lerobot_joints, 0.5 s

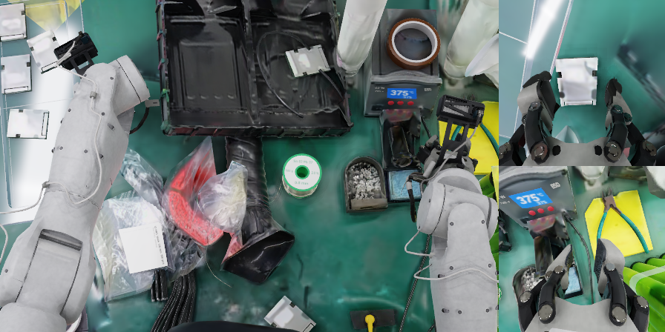R joints -68 -67 80 -92 -70 18 59, 548 -320 98, 68 -10 -73, -14 -99 0, 30. L joints 31 -85 -69 -30 58 42 -55, 591 289 23, 25 21 -94, 62 -79 -1, 67. Camera 180 -13 1294, 24 2 -97, 10 -99 0
{"right_j1.pos": -67.9, "right_j2.pos": -67.1, "right_j3.pos": 80.2, "right_j4.pos": -92.1, "right_j5.pos": -70.4, "right_j6.pos": 18.4, "right_j7.pos": 59.4, "right_grip.pos": 25, "left_j1.pos": 31.3, "left_j2.pos": -85.5, "left_j3.pos": -68.9, "left_j4.pos": -30.4, "left_j5.pos": 57.8, "left_j6.pos": 42.3, "left_j7.pos": -55.4, "left_grip.pos": 56}

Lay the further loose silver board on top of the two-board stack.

{"right_j1.pos": -67.9, "right_j2.pos": -67.1, "right_j3.pos": 80.2, "right_j4.pos": -92.1, "right_j5.pos": -70.4, "right_j6.pos": 18.4, "right_j7.pos": 59.4, "right_grip.pos": 26, "left_j1.pos": 30.9, "left_j2.pos": -87.3, "left_j3.pos": -74.4, "left_j4.pos": -26.3, "left_j5.pos": 61.5, "left_j6.pos": 39.8, "left_j7.pos": -52.9, "left_grip.pos": 57}
